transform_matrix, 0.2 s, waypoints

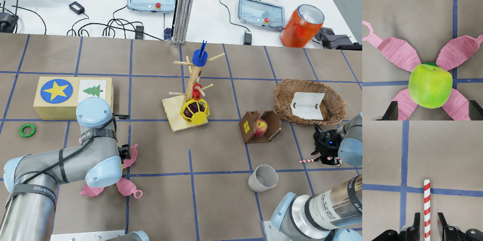R 353 -516 51, 0 0 -100, 100 7 0, 25. L 320 300 128, -1 -1 -100, -1 -100 1, 86. Camera 1 199 954, 49 -16 -86, -8 -99 14
right matrix: -0.065 0.998 0.001 0.353 0.998 0.065 0.004 -0.516 0.004 0.001 -1.000 0.051; gripper: 0.025
left matrix: 1.000 -0.008 -0.009 0.320 -0.008 -1.000 -0.007 0.300 -0.009 0.007 -1.000 0.128; gripper: 0.086

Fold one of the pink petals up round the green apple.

right matrix: -0.065 0.998 0.001 0.353 0.998 0.065 0.003 -0.517 0.003 0.001 -1.000 0.051; gripper: 0.026
left matrix: 1.000 -0.008 -0.007 0.320 -0.008 -1.000 -0.007 0.301 -0.007 0.007 -1.000 0.129
